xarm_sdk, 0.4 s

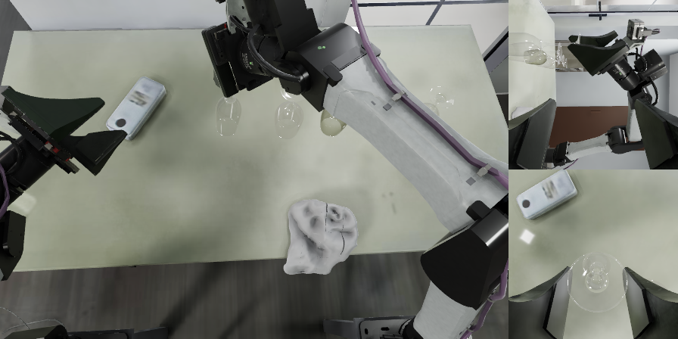R 440 6 217, 60 49 -63, 55 -83 -12, 55. L 327 192 257, 75 -67 0, 0 0 100, 86. Camera 58 -5 718, 37 -3 -93, -4 -100 2
right.set_servo_cartesian([439.5, 6.4, 216.6, -169.2, -49.9, 25.4])
right.set_gripper_position(537)
left.set_servo_cartesian([327.2, 192.1, 257.0, 89.8, 0.1, 48.3])
left.set_gripper_position(845)

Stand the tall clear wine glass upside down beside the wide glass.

right.set_servo_cartesian([441.1, -7.8, 204.9, -179.6, -47.3, 34.1])
right.set_gripper_position(135)
left.set_gripper_position(847)
